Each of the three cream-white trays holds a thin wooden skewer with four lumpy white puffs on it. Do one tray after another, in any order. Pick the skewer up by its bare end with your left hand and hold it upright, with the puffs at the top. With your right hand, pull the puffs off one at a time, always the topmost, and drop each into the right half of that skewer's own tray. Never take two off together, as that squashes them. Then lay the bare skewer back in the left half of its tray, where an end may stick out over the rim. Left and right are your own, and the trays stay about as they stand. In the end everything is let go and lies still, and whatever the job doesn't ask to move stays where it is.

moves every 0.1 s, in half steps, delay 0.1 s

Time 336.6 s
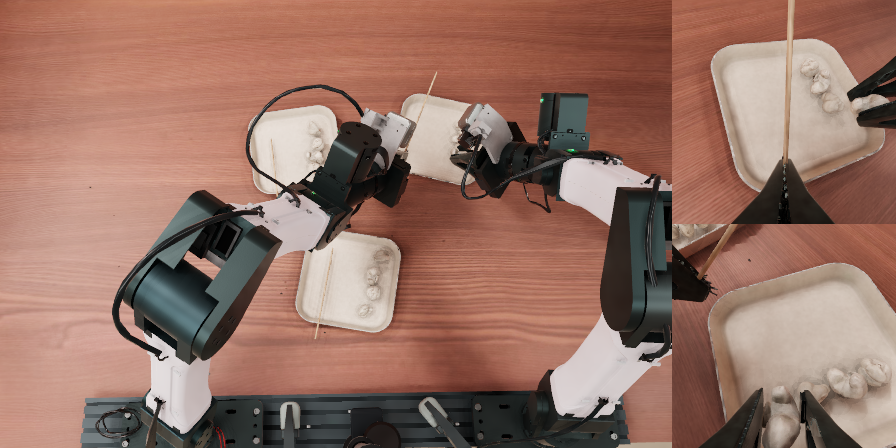C572 R546713352438566541555500584030 L522706351556561557579481442001

R528464466 L517444501487490506500
R538436467 L517448501489492505500
R545412477514498501508 L518452496485490507500
R546408479518496503508 L518456491480490510500
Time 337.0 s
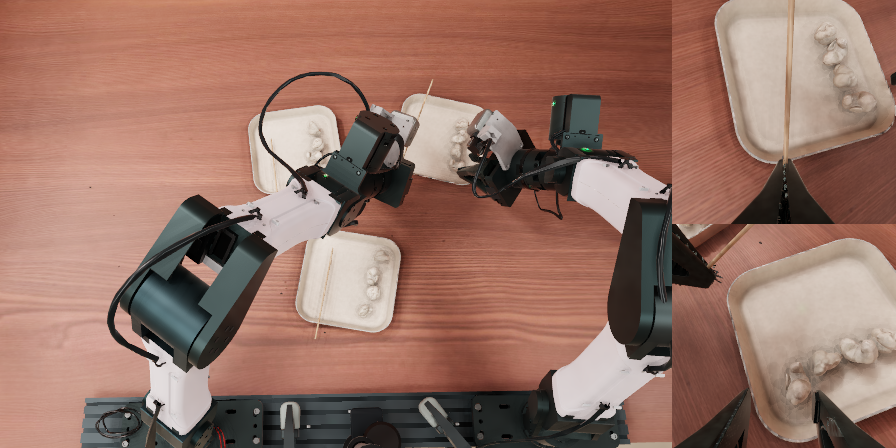C572 R550710346439570537556505583038 L521707349545575548585481450001

R548416475519494507500 L519462493476488510500
R550422474520492509500 L521472496476488510500
R551426476521492511500 L521490499474488511500
R549426477522492510500 L518510496470488516500
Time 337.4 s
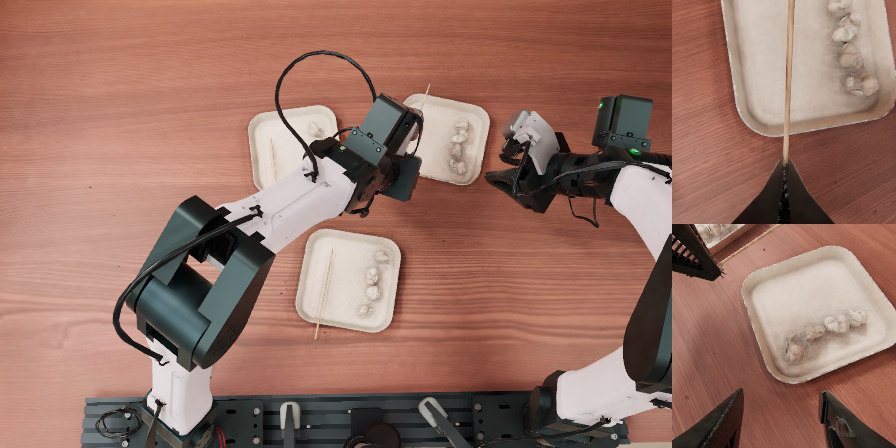C572 R559701341437568538557507582044 L521705346534587535590482459001

R548428475525492510500 L521514499472488515500
R546428476527490509500 L525510506475490513500
R529442487525490506500 L526498508487494506500
R522448494525490503500 L526500508487494506500
